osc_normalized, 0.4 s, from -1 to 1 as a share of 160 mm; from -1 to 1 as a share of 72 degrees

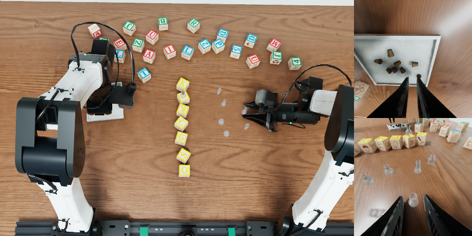R 353 -185 16, 21 88 -43, 97 -22 1, 34. L 356 259 33, 1 20 -98, -100 -10 -2, 16. Camera 20 42 877, 34 -1 -94, 0 -100 2

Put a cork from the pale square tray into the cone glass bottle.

[-0.002, 0.003, -0.003, 0.000, 0.000, 0.000, 0.27, 0.004, 0.001, 0.002, 0.001, 0.000, 0.002, 0.64]
